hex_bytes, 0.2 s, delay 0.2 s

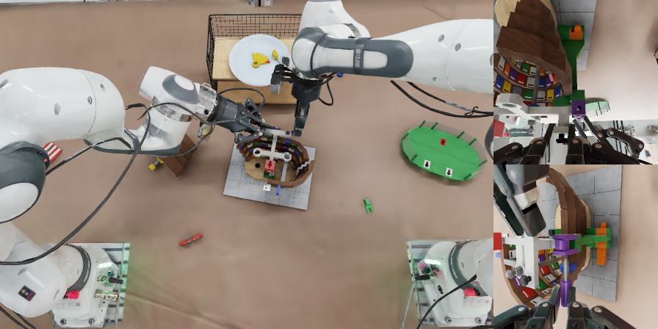R 122 907 412, -9 87 -49, 17 50 85, 11. L 31 881 402, 84 52 -17, 19 1 98, 14. Camera 1065, -3 95 32, 100 3 0

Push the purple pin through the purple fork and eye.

818805802800800800FFF800800800800800800FFF
